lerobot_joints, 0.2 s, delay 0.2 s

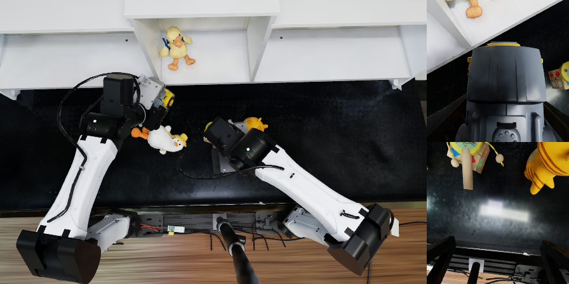R joints 47 80 67 -72 5 41, 183 -80 143, 12 0 -99, 8 -100 1, 91. L joints -10 78 63 -40 14 17, 343 146 170, 51 -33 -79, -53 -85 1, 60. Camera 53 -1 870, 25 -2 -97, -3 -100 2
{"right_j1.pos": 47.3, "right_j2.pos": 80.0, "right_j3.pos": 67.2, "right_j4.pos": -72.2, "right_j5.pos": 5.5, "right_j6.pos": 41.4, "right_grip.pos": 99, "left_j1.pos": -9.9, "left_j2.pos": 77.9, "left_j3.pos": 63.3, "left_j4.pos": -39.9, "left_j5.pos": 13.5, "left_j6.pos": 17.0, "left_grip.pos": 65}

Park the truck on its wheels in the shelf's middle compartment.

{"right_j1.pos": 47.3, "right_j2.pos": 80.0, "right_j3.pos": 67.2, "right_j4.pos": -72.2, "right_j5.pos": 5.5, "right_j6.pos": 41.4, "right_grip.pos": 100, "left_j1.pos": -22.1, "left_j2.pos": 89.5, "left_j3.pos": 72.6, "left_j4.pos": -37.1, "left_j5.pos": -0.6, "left_j6.pos": -0.9, "left_grip.pos": 21}
